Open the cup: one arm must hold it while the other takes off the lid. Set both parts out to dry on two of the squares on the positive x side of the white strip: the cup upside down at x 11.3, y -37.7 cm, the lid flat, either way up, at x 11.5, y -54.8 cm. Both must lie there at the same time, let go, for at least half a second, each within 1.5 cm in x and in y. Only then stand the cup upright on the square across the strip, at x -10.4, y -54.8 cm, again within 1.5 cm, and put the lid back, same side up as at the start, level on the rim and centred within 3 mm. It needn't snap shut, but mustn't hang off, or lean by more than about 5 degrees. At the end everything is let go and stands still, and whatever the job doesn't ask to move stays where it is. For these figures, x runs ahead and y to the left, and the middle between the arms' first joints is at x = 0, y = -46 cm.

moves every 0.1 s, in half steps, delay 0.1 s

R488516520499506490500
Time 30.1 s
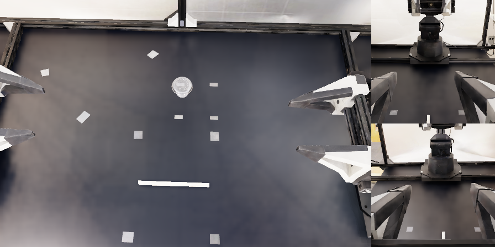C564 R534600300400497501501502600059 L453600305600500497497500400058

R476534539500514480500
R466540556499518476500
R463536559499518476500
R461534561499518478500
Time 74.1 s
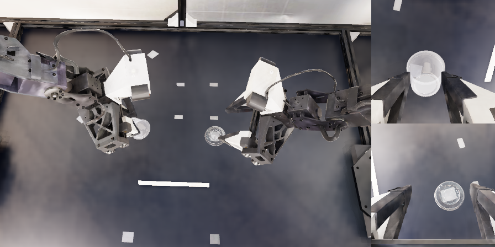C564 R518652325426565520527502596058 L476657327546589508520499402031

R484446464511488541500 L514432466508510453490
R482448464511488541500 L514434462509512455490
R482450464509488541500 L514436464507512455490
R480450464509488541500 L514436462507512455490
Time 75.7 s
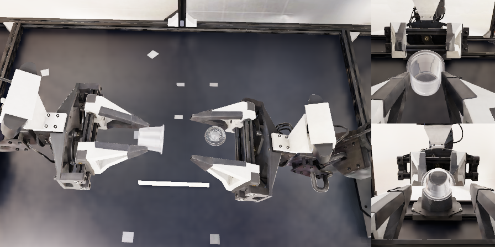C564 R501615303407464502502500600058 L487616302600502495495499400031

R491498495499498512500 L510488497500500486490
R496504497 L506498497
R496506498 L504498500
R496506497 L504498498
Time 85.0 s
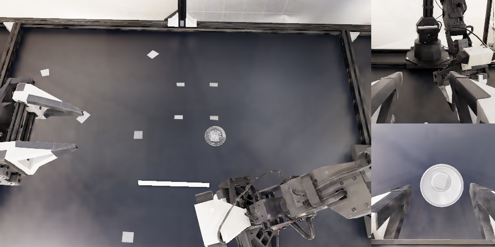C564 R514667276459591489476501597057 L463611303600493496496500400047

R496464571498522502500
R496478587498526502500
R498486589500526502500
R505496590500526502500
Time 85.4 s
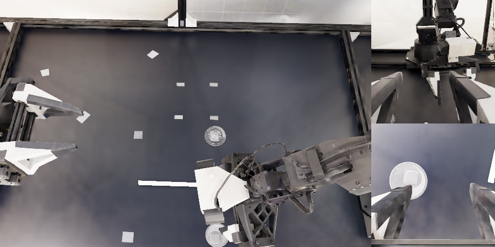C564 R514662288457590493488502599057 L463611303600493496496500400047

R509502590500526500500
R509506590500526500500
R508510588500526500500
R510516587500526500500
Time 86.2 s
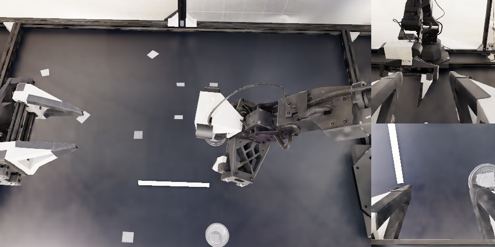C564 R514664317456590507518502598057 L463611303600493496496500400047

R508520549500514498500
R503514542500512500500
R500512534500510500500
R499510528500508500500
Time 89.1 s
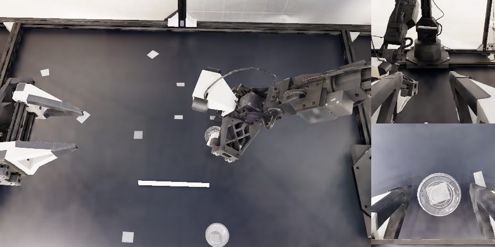C564 R514674332457589513532501595057 L463611303600493496496500400047

R511512495
R511510493
R511510493
R511508493
R511508495
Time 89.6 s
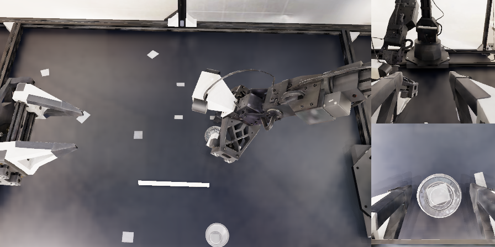C564 R514675332457589513532501595057 L463611303600493496496500400047

R507506495
R505504495
R504502498
hold
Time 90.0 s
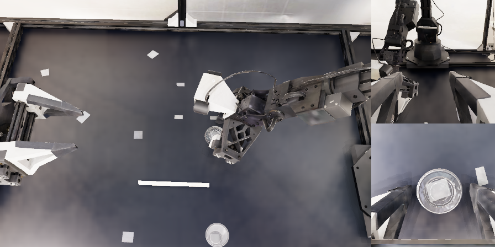C564 R516676331458590513532501595057 L463611303600493496496500400047

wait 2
R502502498
R502502498
R502502498500500500492
R500502498500500500492
R500502498498500500484
R500502498498500500484
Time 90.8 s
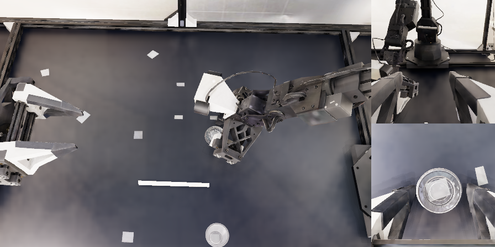C564 R516676331458590513532501595048 L463611303600493496496500400047

R500502498500500500484
R500502498500500500484
R502502500500500500492
R502502498500500500492
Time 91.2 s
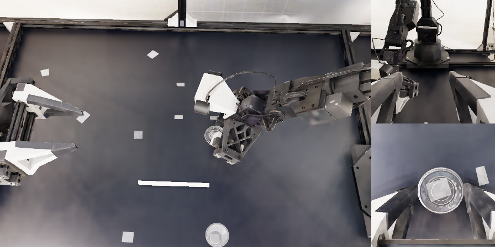C564 R516676331458590513532502595045 L463611303600493496496500400047

R501480490500496500492
R500458482500494500490
R494438452500486500490
R487424427502478504490
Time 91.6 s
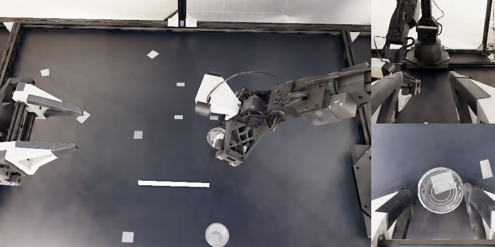C564 R517674328460591511531502595045 L463611303600493496496500400047

R482432416503474506490
R484446417503474506490
R488460433503478506490
R488466431501478506490
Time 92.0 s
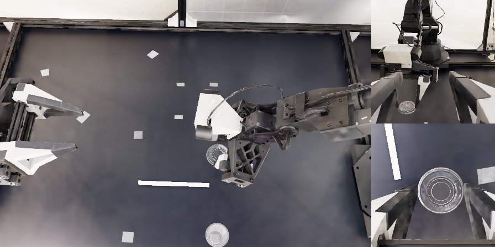C564 R515665314459591505516502599045 L463611303600493496496500400047

R489472427501478506490
R490474429501478506490
R489478425500476504490
R487480425500476504490
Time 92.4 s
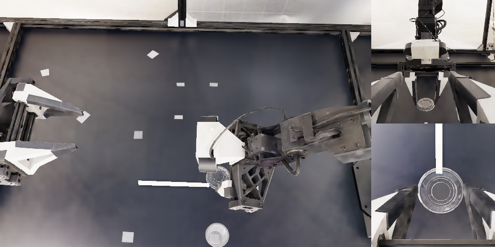C564 R515663301458591499503502600045 L463611303600493496496500400047

R488480429501478506490
R482482432501478506490
R481484438501482506490
R479486446501484506490
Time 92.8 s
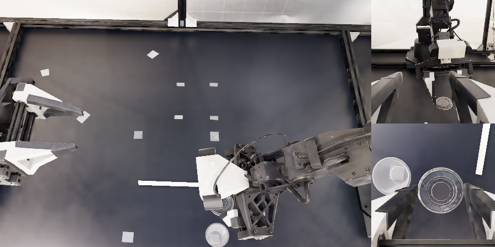C564 R515663289459591494490502599045 L463611303600493496496500400047

R481488456501486506490
R482490466501490506490
R481490472499492506490
R481492476499494506490
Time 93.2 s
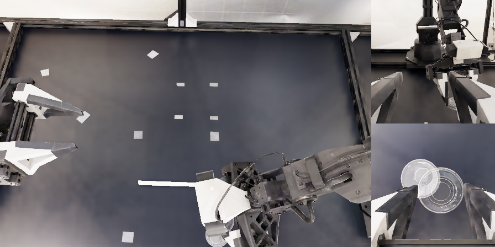C564 R515664282460591491482502598045 L463611303600493496496500400047

R480490480499494506490
R482490480501494506490
R482490480501494506490
R482490480499494506490
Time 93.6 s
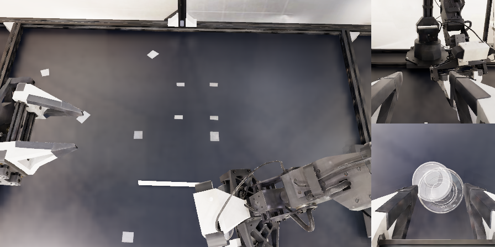C564 R515665278460591490479502598045 L463611303600493496496500400047

R480490486499498506490
R481488492499498506490
R481486494501498506490
R481484496499500506490
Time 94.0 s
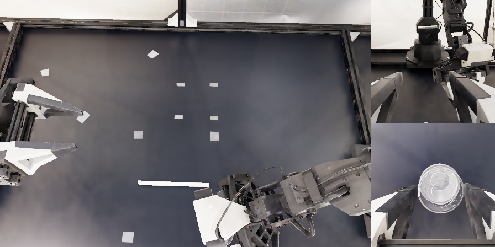C564 R514665277460591489477502597045 L463611303600493496496500400047

R483486496499500506490
R481486496499500506490
R486488498
R492492499
R496496500
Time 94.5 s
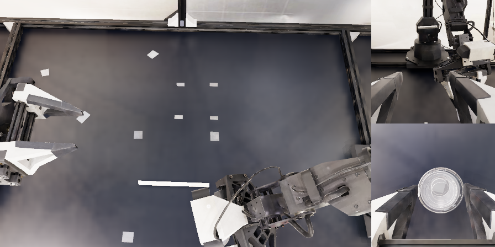C564 R512664276458590488477502597045 L463611303600493496496500400047

hold
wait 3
R504506500
R506510499
R508512501
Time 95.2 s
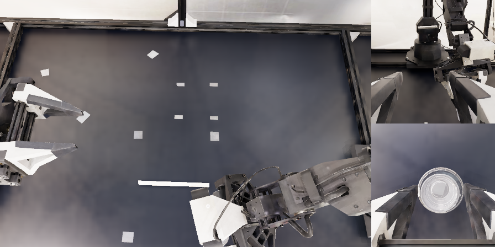C564 R512663276457589488477502597045 L463611303600493496496500400047

R512520503
R514526502
R514526502
R514524502
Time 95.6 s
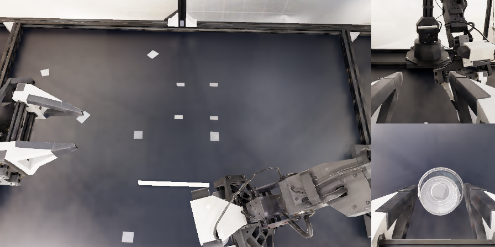C564 R511664276456589488477502597045 L463611303600493496496500400047

R512518501
R512514501
R512514503
R512512501
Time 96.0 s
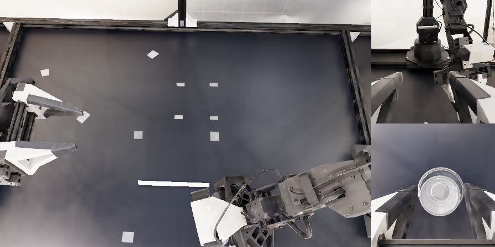C564 R511666276456589488477502597045 L463611303600493496496500400047

R512512501
R510510501
R508508501
R504504500
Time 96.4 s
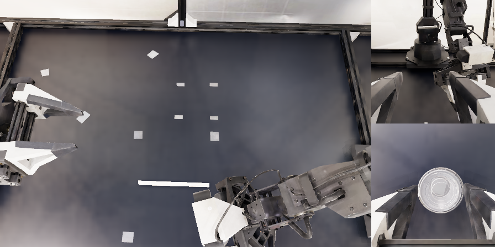C564 R513667276457590488477502597045 L463611303600493496496500400047

hold
hold
hold
R500500500500500500514
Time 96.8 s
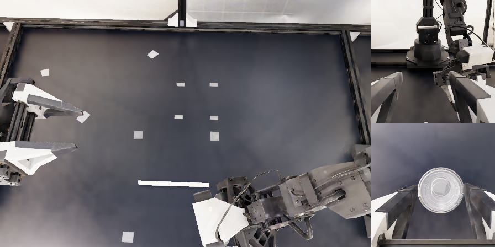C564 R513667276458590488477502597045 L463611303600493496496500400047

R500500500500500500514
R500500500500500500510
hold
hold
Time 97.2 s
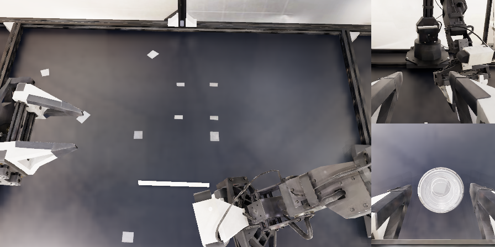C564 R513667276458590488477502597058 L463611303600493496496500400047

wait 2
R500488500
R500476500
R498454500
R492428499
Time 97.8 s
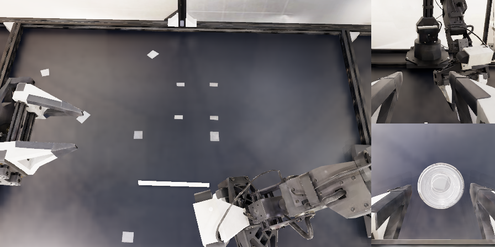C564 R514667276460591489477502597058 L463611303600493496496500400047

R488440497
R490462497
R490476497
R488478497
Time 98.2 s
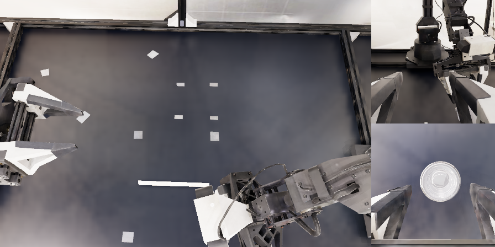C564 R515661276460591489477502597058 L463611303600493496496500400047

R488478499
R488478497499500506500
R492484499
R494490499
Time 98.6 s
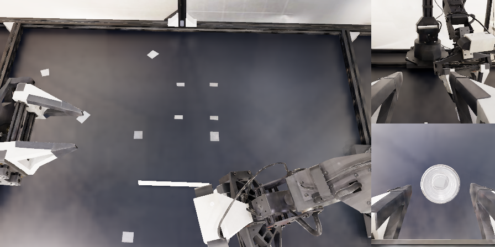C564 R514659276458590489477502597058 L463611303600493496496500400047

R496496500
hold
hold
hold
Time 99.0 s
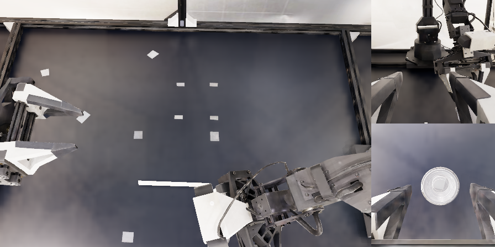C564 R513659276458590488477502597058 L463611303600493496496500400047

hold
hold
hold
hold
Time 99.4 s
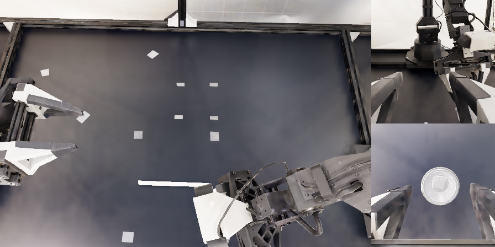C564 R513659276458590488477502597058 L463611303600493496496500400047

hold
hold
hold
hold
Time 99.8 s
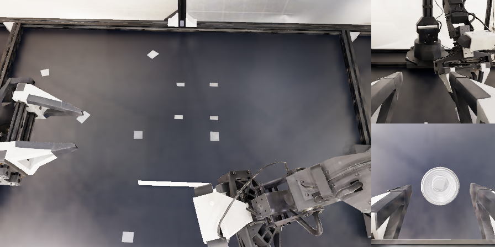C564 R513659276458590488477502597058 L463611303600493496496500400047

hold
hold
hold
hold
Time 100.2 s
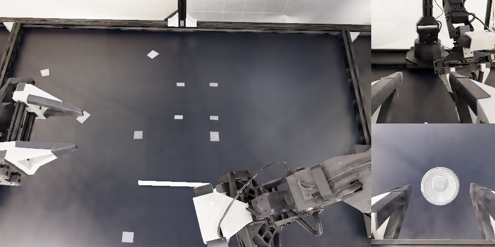C564 R513659276458590488477502597058 L463611303600493496496500400047

done
